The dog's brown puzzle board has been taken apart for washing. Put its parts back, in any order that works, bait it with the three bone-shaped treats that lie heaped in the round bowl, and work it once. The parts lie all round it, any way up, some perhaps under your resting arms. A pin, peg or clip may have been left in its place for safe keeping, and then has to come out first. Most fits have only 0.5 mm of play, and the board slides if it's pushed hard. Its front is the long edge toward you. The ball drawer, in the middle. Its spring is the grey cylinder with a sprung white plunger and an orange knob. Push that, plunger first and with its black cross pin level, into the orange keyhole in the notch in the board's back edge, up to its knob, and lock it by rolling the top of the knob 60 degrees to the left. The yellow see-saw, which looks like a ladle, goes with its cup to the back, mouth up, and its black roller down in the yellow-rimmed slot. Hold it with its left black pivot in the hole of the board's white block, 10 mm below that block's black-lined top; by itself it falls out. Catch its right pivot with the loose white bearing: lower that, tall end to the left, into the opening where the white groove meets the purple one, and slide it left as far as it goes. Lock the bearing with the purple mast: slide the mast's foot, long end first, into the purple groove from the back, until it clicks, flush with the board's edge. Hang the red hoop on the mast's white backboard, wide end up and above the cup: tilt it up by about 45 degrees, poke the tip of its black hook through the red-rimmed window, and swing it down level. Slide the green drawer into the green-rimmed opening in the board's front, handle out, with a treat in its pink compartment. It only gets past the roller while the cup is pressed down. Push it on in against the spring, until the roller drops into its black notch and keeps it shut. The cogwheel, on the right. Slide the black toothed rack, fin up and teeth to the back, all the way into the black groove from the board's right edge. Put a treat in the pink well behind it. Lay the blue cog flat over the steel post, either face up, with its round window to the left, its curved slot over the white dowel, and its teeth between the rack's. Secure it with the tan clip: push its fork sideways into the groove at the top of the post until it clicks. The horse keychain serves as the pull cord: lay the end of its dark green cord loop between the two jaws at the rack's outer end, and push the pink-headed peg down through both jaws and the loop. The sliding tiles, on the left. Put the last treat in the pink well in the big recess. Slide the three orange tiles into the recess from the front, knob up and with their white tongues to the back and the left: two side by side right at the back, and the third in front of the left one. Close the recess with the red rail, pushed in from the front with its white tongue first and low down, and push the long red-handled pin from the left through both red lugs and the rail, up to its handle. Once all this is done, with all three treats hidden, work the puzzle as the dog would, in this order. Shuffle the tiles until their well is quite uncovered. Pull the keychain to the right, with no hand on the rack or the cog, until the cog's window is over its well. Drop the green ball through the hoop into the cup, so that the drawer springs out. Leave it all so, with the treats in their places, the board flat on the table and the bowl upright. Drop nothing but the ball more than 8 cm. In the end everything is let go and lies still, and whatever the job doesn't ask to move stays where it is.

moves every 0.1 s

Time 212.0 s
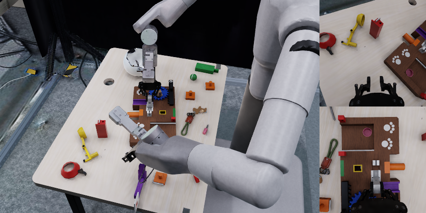C547 R491732480499593464400500501016e548626537 L476729415464580547566487574024e547636334

R501501499
R501501499502499500490
R501500499502499499490
R501501499503500499490
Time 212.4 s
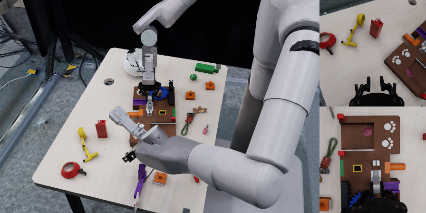C547 R491733480500594467400500501016e547625536 L476729415464580547566487574024e547636334

R501501499503500500490
R501501499503500500490
R501501499503500500490
R501502499504500500490
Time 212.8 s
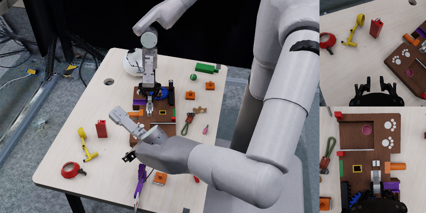C547 R491733480499596470400500502016e546625535 L476729415464580547566487574024e547636334

R501501498504499499490
R501501498503499499490
R500501498503500500490
hold
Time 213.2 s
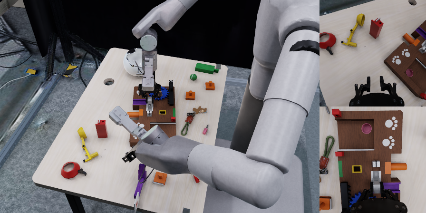C547 R491734479500597475400500502016e545625533 L476729415464580547566487574024e547636334

hold
hold
hold
R500501500500500500508
R500502500
